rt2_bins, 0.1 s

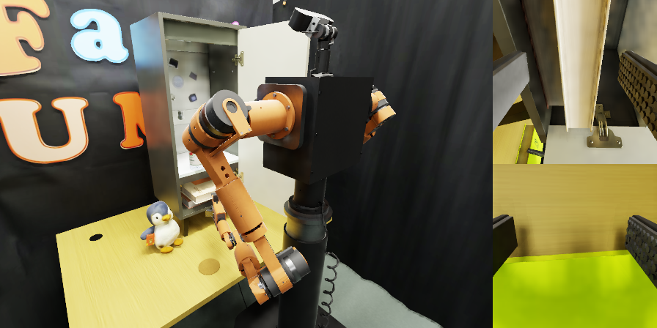R 513 -320 30, 14 38 -91, 99 -3 14, 70. L 452 105 185, 92 -39 -1, 0 -1 100, 61. Camera -426 632 739, 72 -60 -34, -64 -77 0

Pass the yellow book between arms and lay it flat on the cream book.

0 126 122 128 129 129 132 0 128 127 128 128 128 128 36
